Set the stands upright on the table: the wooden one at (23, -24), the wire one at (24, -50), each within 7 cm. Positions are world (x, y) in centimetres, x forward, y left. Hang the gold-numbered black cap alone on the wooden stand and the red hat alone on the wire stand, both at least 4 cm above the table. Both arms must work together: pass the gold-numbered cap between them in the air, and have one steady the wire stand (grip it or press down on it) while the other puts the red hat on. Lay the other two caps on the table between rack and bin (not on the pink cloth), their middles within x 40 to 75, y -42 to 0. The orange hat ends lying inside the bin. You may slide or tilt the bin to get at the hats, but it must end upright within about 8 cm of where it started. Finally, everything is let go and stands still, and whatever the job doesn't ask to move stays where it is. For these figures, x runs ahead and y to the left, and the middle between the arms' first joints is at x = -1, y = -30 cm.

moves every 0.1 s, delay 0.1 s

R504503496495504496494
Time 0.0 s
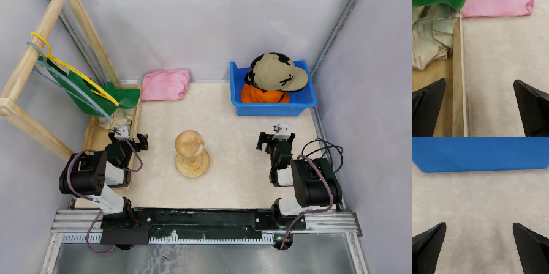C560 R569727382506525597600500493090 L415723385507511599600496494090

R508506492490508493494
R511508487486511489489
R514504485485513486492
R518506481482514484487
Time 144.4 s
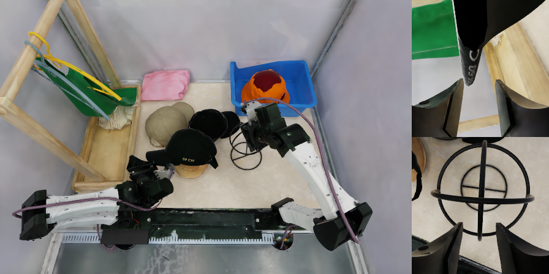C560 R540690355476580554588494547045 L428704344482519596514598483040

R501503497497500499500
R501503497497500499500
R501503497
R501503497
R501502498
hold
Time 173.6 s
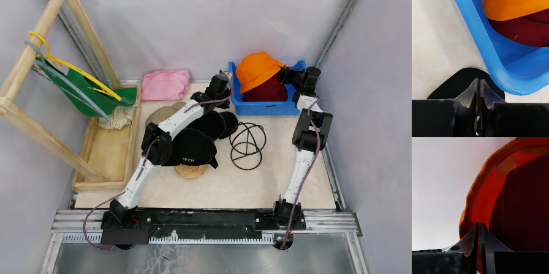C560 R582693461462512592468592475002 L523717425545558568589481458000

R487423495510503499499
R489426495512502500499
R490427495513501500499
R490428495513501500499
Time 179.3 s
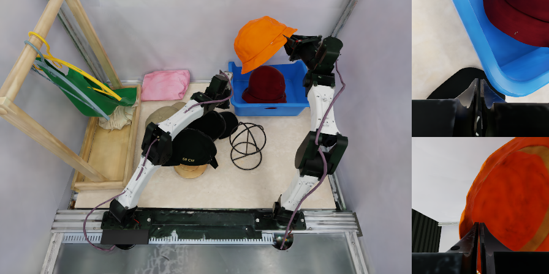C560 R568630433465495593493600503002 L523718425544558568589481458000

R490532477493503480499
R491535476493503480499
R491532476493502481499
R492527471495501479499
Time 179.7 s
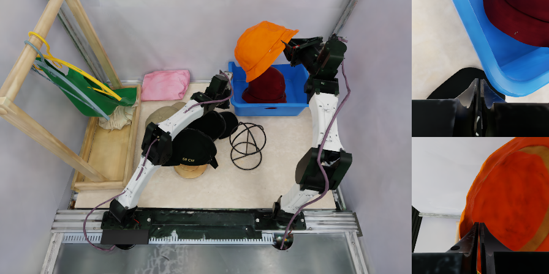C560 R564628421466499594512599506002 L523718425544558568589481458000

R493527468496500477499
R496533476494501481499
R498540476493500479499
R500545476492500477499
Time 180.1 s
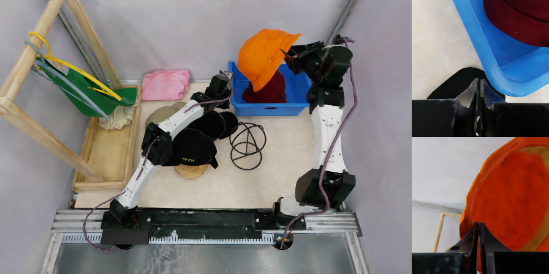C560 R561625408466500594531595511002 L523718425544558568589481458000

R501547485490500481499
R504551482490499479499
R507552480490499477499
R509562476488498474499
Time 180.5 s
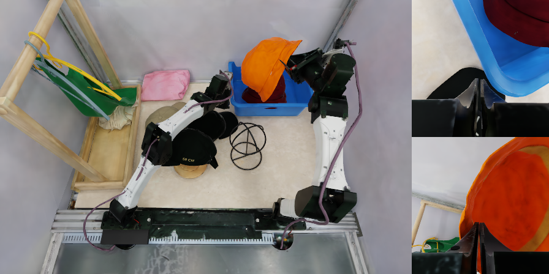C560 R560629399466506594549587512002 L523718425544558568589481458000

R511564474487497472499
R514567475487495471499
R515570478486494471499
R516575480485493471499
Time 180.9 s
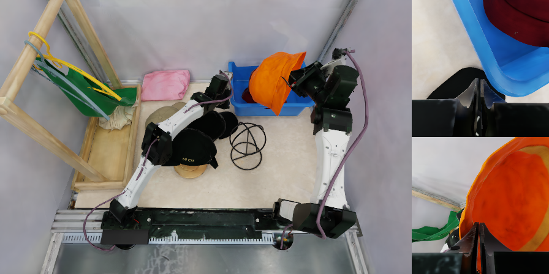C560 R563637388469517594569571510002 L523718425544558568589481458000

R516577481484491471499
R516576482484490472499
R517575482485489472499
R517574483486488473499
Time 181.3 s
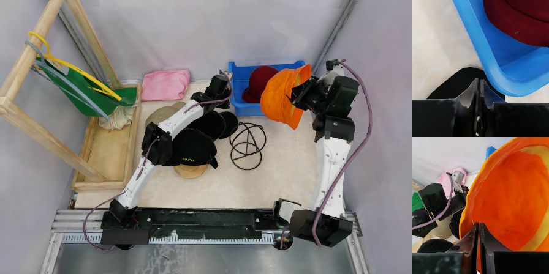C560 R567649382472530591585553509002 L523718425544558568589481458000

R518573483486488473499
R518571484487487473499
R518569485487487473499
R518568485488487473499
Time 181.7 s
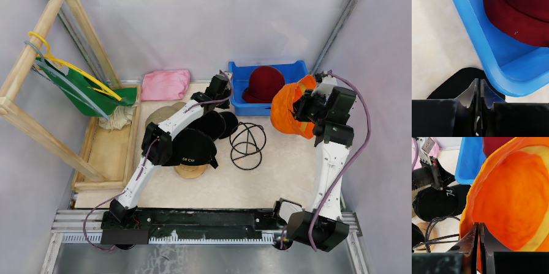C560 R573665376475544586595526514002 L523718425544558568589481458000

R519566485488488473499
R520565485489488472499
R521564485489488472499
R521562485489488472499
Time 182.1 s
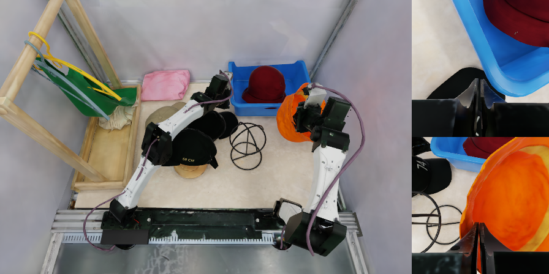C560 R577678371479553582597501524002 L523718425544558568589481458000

R521561485489488472499
R520558486490488472499
R520556486491488472499
R520552488492488472499
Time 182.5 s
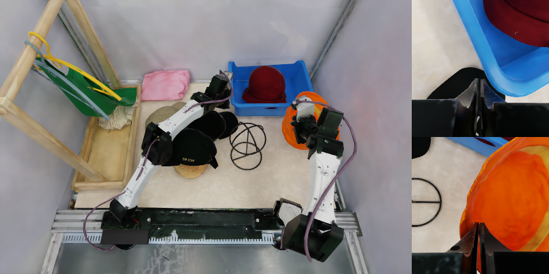C560 R582691366486562577591478534002 L523718425544558568589481458000

R520550489492488472499
R518552491493489475499
R516553493493491479499
R512546495493493485499
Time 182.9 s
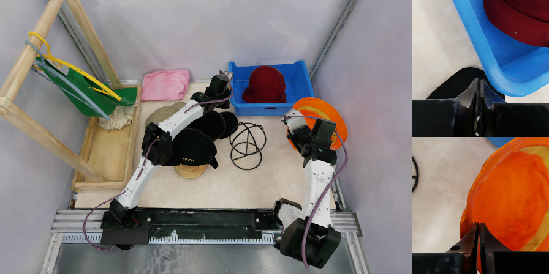C560 R587702362495566575580457543002 L523718425544558568589481458000

R508540498494495491499
R506535501496497494499
R503536501496498497499
R501533499495499499499
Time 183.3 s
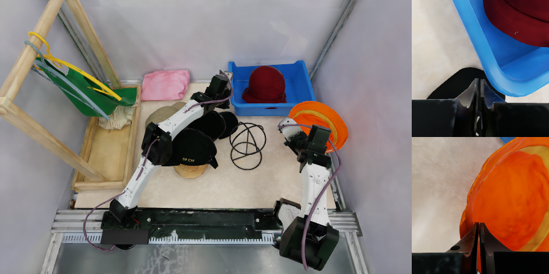C560 R589709362499567574573450547002 L523718425544558568589481458000

R501529499495499500499
R501527499495499500499
R500530498494499500499
R499533496493499501499
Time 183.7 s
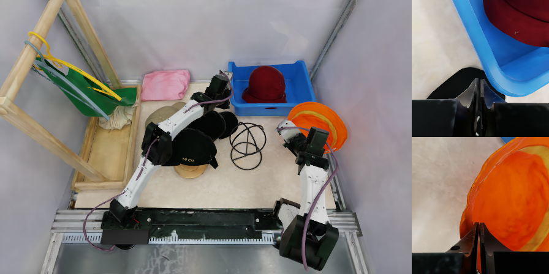C560 R590712362500566575572448546002 L523718425544558568589481458000

R499534496492499501499
R499534496492499501499
R499532496492499501499
R499529495492499501499
